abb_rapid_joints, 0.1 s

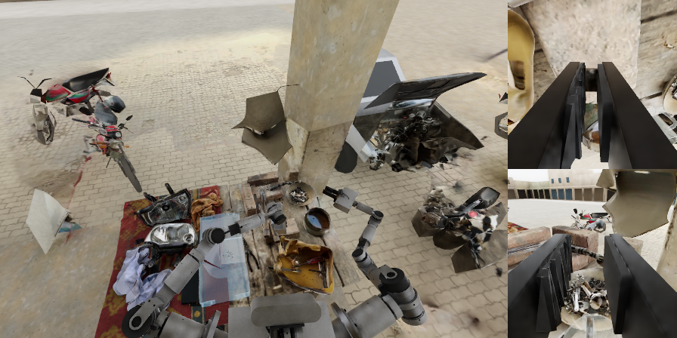R joints 136 -82 -5 -47 51 92 -99, 645 -408 195, 67 74 -5, 75 -67 0, 22. L joints -16 106 18 -31 -122 55 -149, 477 -132 123, 20 -32 -93, 97 -6 23, 8. Camera -122 73 1206, 70 -4 -72, -7 -100 -1
T_ROB_R: MoveAbsJ [135.8,-81.7,-5.4,-46.9,51.1,92.2,-99.0], vmax, fine, tool0;
T_ROB_R: g_MoveTo 22.1;
T_ROB_L: MoveAbsJ [-15.9,105.5,18.1,-30.8,-122.1,54.9,-148.9], vmax, fine, tool0;
T_ROB_L: g_MoveTo 8.0;

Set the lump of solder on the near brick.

T_ROB_R: MoveAbsJ [135.7,-81.2,-5.2,-45.9,51.0,92.1,-99.5], vmax, fine, tool0;
T_ROB_R: g_MoveTo 22.7;
T_ROB_L: MoveAbsJ [-14.6,106.4,18.3,-29.6,-122.0,54.4,-148.1], vmax, fine, tool0;
T_ROB_L: g_MoveTo 5.6;
